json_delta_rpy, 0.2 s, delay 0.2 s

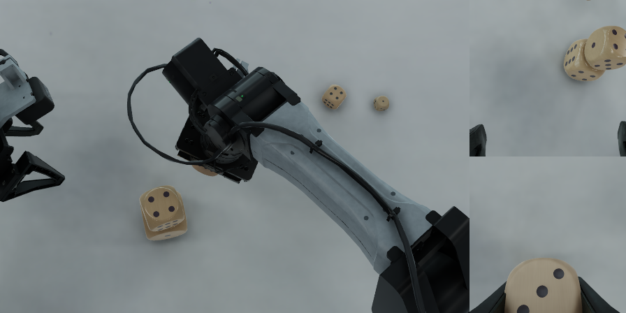R 314 -40 117, 9 13 -99, -40 -91 -15, 40. L 309 178 150, 2 -69 -72, -84 -40 36, 92. Camera 48 7 972, 29 -9 -95, -2 -100 9

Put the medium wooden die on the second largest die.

{"right": {"position": {"x": -9.3, "y": 8.5, "z": 7.9}, "rotation": {"roll": -2.3, "pitch": -6.5, "yaw": 4.4}, "grip": 0.00}, "left": {"grip": 0.94}}
